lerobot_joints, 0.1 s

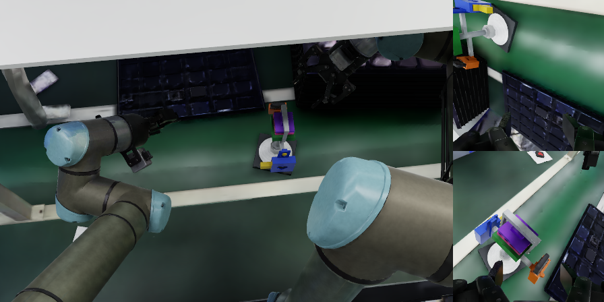R joints 65 -71 82 -79 -63 -341, 580 -249 251, -11 56 -82, 77 57 29, 70. L joints 68 -86 128 -176 -106 -43, 548 103 217, 50 -50 -71, -8 79 -61, 65. Camera 72 2 1024, 43 -5 -90, -11 -99 0
{"right_j1.pos": 64.8, "right_j2.pos": -71.4, "right_j3.pos": 82.4, "right_j4.pos": -79.1, "right_j5.pos": -63.2, "right_j6.pos": -340.8, "right_grip.pos": 80, "left_j1.pos": 67.6, "left_j2.pos": -85.6, "left_j3.pos": 128.3, "left_j4.pos": -176.0, "left_j5.pos": -106.1, "left_j6.pos": -42.7, "left_grip.pos": 74}

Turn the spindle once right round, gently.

{"done": true}
